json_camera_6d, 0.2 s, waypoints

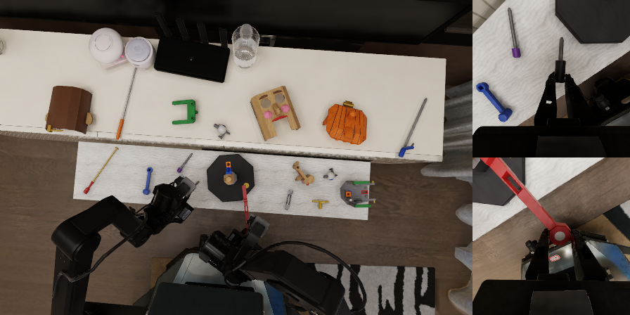R 37 228 861, 19 -21 96, 83 56 -3, 27. L -158 116 929, 29 -28 91, 76 65 -4, 14. Camera 870, -1 -5 -100
{"right": {"position": [0.037, 0.228, 0.861], "rotation": [0.532, -0.799, -0.281, 0.826, 0.563, -0.035], "gripper": 0.027}, "left": {"position": [-0.158, 0.116, 0.929], "rotation": [0.587, -0.701, -0.404, 0.755, 0.654, -0.038], "gripper": 0.014}}

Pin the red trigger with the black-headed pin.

{"right": {"position": [0.005, 0.237, 0.862], "rotation": [0.503, -0.813, -0.293, 0.843, 0.536, -0.038], "gripper": 0.000}, "left": {"position": [-0.142, 0.102, 0.920], "rotation": [0.672, -0.605, -0.427, 0.651, 0.758, -0.049], "gripper": 0.000}}
